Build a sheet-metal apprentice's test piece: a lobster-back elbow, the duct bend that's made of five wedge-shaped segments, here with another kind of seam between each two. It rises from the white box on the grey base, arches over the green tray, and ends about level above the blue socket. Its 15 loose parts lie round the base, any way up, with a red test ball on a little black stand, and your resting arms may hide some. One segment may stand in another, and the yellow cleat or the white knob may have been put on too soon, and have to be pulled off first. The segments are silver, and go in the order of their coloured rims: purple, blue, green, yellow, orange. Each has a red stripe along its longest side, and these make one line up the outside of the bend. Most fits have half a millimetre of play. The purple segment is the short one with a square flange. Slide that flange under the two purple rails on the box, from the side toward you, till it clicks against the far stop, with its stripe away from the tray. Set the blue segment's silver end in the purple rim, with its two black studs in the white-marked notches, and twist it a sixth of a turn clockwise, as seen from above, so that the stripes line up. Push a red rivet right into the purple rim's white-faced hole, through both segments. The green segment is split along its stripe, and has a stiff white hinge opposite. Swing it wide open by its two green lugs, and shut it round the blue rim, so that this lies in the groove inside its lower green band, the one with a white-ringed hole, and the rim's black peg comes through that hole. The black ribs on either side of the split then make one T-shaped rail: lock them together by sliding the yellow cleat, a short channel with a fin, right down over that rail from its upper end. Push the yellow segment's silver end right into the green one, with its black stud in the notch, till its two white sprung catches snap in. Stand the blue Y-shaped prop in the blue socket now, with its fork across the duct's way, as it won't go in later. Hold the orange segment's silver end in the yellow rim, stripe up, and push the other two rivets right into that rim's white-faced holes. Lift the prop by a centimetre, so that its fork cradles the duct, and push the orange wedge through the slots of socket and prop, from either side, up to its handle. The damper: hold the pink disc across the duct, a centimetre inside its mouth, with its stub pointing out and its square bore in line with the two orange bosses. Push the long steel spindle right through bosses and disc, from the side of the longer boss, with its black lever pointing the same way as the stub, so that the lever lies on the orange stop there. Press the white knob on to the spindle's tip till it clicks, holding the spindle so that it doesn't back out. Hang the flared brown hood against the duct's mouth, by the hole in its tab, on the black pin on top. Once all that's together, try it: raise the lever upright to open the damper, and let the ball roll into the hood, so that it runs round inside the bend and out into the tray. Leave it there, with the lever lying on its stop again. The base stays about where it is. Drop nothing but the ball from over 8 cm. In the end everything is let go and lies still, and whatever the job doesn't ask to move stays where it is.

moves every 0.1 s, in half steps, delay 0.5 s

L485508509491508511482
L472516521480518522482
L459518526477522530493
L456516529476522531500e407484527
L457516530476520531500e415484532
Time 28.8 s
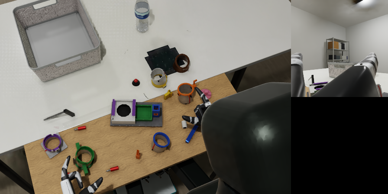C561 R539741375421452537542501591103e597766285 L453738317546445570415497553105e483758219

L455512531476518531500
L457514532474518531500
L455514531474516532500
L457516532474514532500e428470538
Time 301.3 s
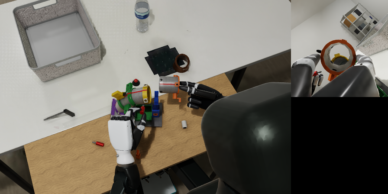C561 R530732385408475532502577564060e633737336 L499725358569482570436439546012e471761255

R481490499492498499490e490468535
R483490504496500500490
R486490507497500501490
R485494505496500500490
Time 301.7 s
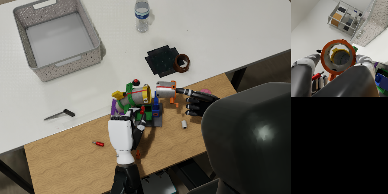C561 R528734380409490539506592539061e632732340 L499725358569482570436439546012e471761255

R485498500494500500490e489482521
R485496500e490482520
R490488504
R494484508
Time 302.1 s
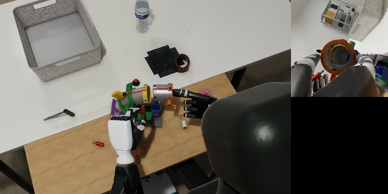C561 R525734379408494539508593535061e631729345 L499725358569482570436439546012e471761255

R497488507
R498490506
R498490506
R498490506
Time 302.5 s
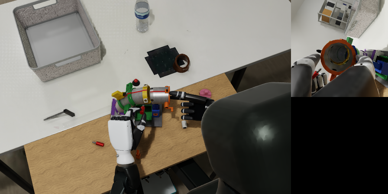C561 R523736378408497538510595531061e629728347 L499725358569482570436439546012e471761255

R498492504
R499494502
hold
hold
hold
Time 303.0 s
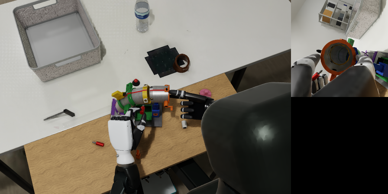C561 R523736379408496539509595531061e629727347 L499725358569482570436439546012e471761255

hold
R496504498494498504490
R493508497489496506490
R496506498494496504490
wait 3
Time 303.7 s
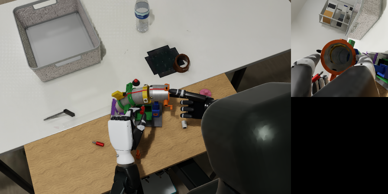C561 R523735379408496539509595531061e629727347 L499725358569482570436439546012e471761255

hold
hold
hold
hold
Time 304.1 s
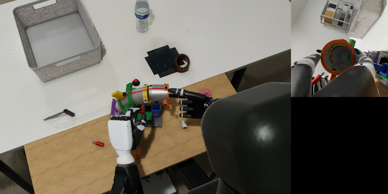C561 R522735379408495538506596528061e629727347 L499725358569482570436439546012e471761255

R499504497
R497506497
R497506497
R499504497
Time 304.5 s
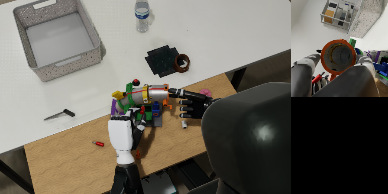C561 R522735379407495537506596528061e629727347 L499725358569482570436439546012e471761255

R499504497
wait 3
R496502498
R494502500
R494502500
R493502501e496490509
R493502501e497488512
R500500500
R500500500
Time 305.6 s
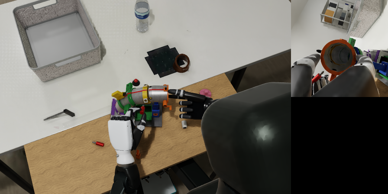C561 R522736379407495537506596528061e629728347 L499725358569482570436439546012e471761255

hold
hold
R497504503
R494504504500500500490
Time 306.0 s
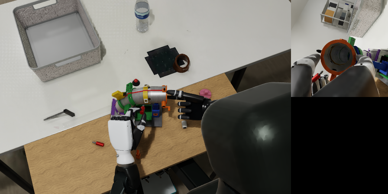C561 R520736378407494537505596528061e628727348 L499725358569482570436439546012e471761255

R490504503
R488506502502500501490
R488506502
R488506502
R493506501
R496504500
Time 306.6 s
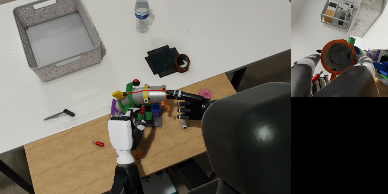C561 R520737379407494537505596528061e627727348 L499725358569482570436439546012e471761255

R500500500
hold
hold
hold
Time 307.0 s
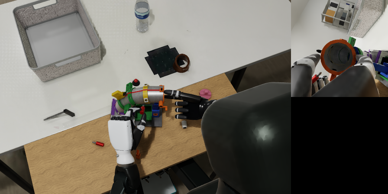C561 R518737379407493537505596529061e626728349 L499725358569482570436439546012e471761255

hold
hold
hold
R498500499
hold
hold
hold
hold
R498500499
hold
R500500500
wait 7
R500500500499498497490
R501498503498498495490
R499498502
R496498500
R496500500
R494500500
R494502500
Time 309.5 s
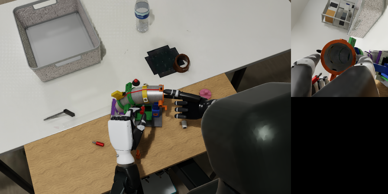C561 R518737379407494537505596528061e625728349 L499725358569482570436439546012e471761255

R500500500
hold
R502500501
R503500499
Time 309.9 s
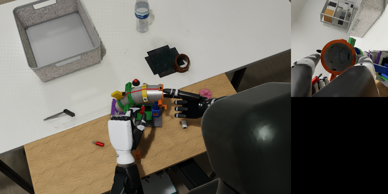C561 R518736380407495537506596528061e625727350 L499725358569482570436439546012e471761255

hold
hold
hold
hold
hold
R499500502
hold
R498500499
hold
R497500501
R496500500
hold
R500500500
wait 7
R499500502499498497490
R500498504498494495490
R501498503500496496490
R504500502
hold
R502502501
hold
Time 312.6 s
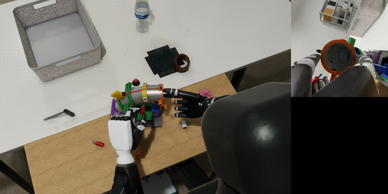C561 R518736380406497535507596528061e625726351 L499725358569482570436439546012e471761255

hold
hold
R500502500
hold
hold
R500500500
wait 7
L501504507502500501494
L505506513504498502494
L507506516
L507500509
L505500509504498500494
L504502510
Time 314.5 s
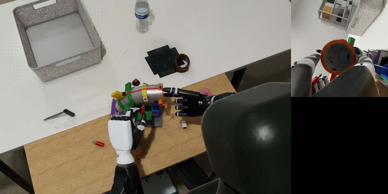C561 R518736380406498535508596528061e625724351 L499725358569482570436438547012e471761256

L507506514504498502494
L508504512
L506502507
L503500503
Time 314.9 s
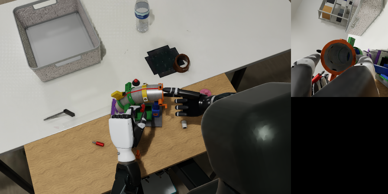C561 R518736380406498535508596528061e625724351 L499726361567481571436437544012e473761258

hold
hold
hold
hold
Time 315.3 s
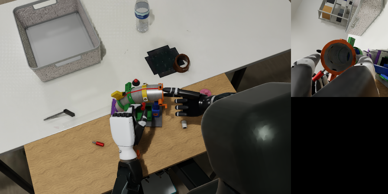C561 R518736380406498535508596528061e625724351 L499727363567480572436436542012e474761259

hold
hold
L503502503503500499494
L506504507507500499494
L506506507
L505504504
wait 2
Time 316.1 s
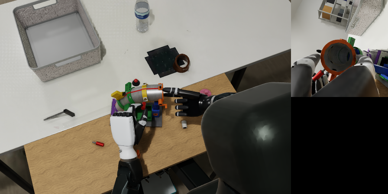C561 R518736380406498535508596528061e625724351 L500727363567479571436436541012e474761260

hold
L499500502
L498500506
L497502507
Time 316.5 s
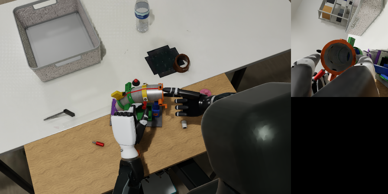C561 R518736380406498535508596528061e625724351 L500728364567477571435435540012e475761261

L500502506
L500502506
L500502506
L497504507
L499502508
L498502504
hold
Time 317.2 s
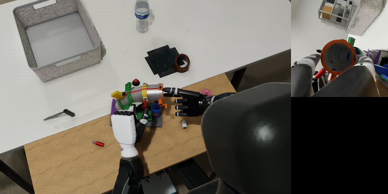C561 R518736380406498535508596528061e625724351 L500728365567477571436435540012e475761262

hold
hold
hold
L500504506
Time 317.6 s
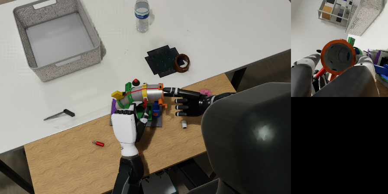C561 R518736381406498535508596528061e625724351 L501728366567477571436435540012e475761263

L500506511
L501508513497498501494
L502508512
L502506512
L501508513496500500494
L501506509
L500502504
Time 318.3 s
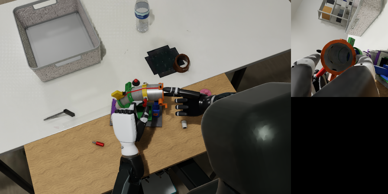C561 R518736381406498535508596528061e625724351 L501729367567477570436435540012e475761264

L500504504
L500504504
L501504503
L501504503
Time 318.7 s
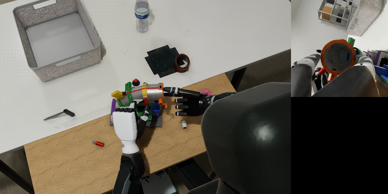C561 R518736381406498535508596528061e625724351 L501729368567478571435435540012e475760265

L499504502
hold
L499502502491502501494
L498500504484504502494
L498500499493508497494
L494502498505510493494
L494504498512506496494
L496506498516500498494
L500504500514494502494
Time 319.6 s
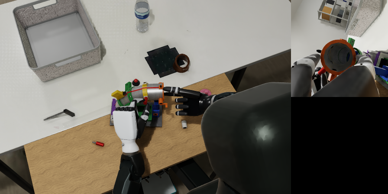C561 R518736381406498535508596528061e625724351 L501729369567481571436436543012e475760265

L502506501512488503494
L502504501505486504494
L504504502498486506494
L503502499489488506494
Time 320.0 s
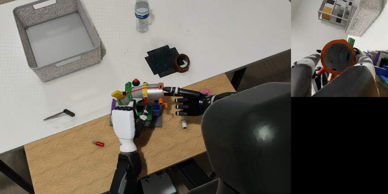C561 R518736381406498535508596528061e625724351 L501729368570475567436436543012e474760266

L501500498485492505494
L499500497485498500494
L499500497484504498494
L496500498489510495494
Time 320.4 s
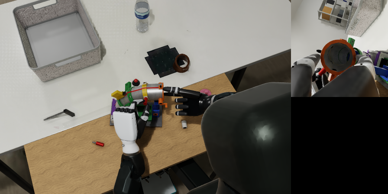C561 R518736381406498535508596528061e625724351 L501730369566474570436432535012e476760267

L496500498494514493494
L496502498505508498494
L499504497514500502494
L498506499511498500494
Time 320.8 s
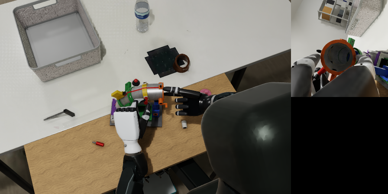C561 R518736381406498535508596528061e625724351 L502729369564482575436434539012e477761265

L499506502
L499504502
L499504502
hold
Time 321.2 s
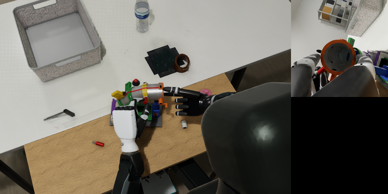C561 R518736381406498535508596528061e625724351 L501729369568480571436436542012e475760265

L498504499
L500500500
hold
hold
